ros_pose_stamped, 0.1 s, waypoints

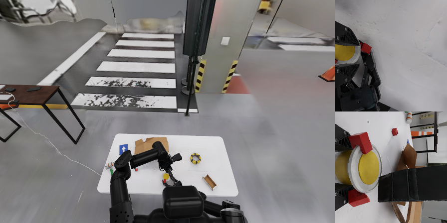R 386 63 19, 67 67 -31, 71 -70 1, 58. L 392 29 111, -2 -19 -98, -88 -46 10, 35. Camera -52 58 1299, 70 1 -71, 3 -100 2
right_pose: {position: {x: 0.3859, y: 0.0634, z: 0.0193}, orientation: {x: -0.745, y: -0.314, z: -0.545, w: 0.223}}
right_gripper: {position: 0.0578}
left_pose: {position: {x: 0.3919, y: 0.0294, z: 0.1115}, orientation: {x: 0.852, y: -0.515, z: 0.040, w: 0.085}}
left_gripper: {position: 0.0349}

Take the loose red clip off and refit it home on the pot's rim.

right_pose: {position: {x: 0.3860, y: 0.0633, z: 0.0193}, orientation: {x: -0.745, y: -0.314, z: -0.543, w: 0.225}}
right_gripper: {position: 0.0454}
left_pose: {position: {x: 0.4083, y: 0.0227, z: 0.1051}, orientation: {x: 0.798, y: -0.596, z: 0.006, w: 0.088}}
left_gripper: {position: 0.0369}
